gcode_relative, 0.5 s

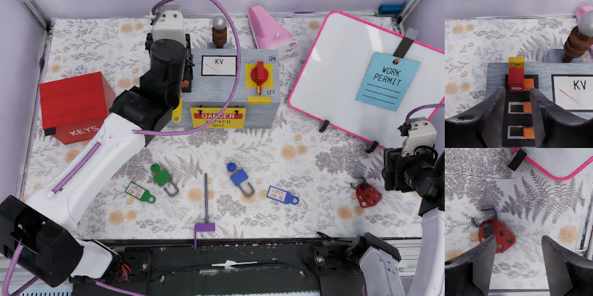R 204 -401 123, 60 -5 -80, 10 -99 14, 51. L 455 117 261, 93 -3 -36, -4 -100 0, 25. Camera 22 27 893, 31 -1 -95, -3 -100 0

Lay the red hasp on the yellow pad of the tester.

T1 G91 G1 X-19.1 Y12.0 Z-24.8 A3.3 B-2.3 C1.2 S51.2
T2 G91 G1 X0.0 Y0.0 Z0.0 A0.0 B0.0 C0.0 S25.3
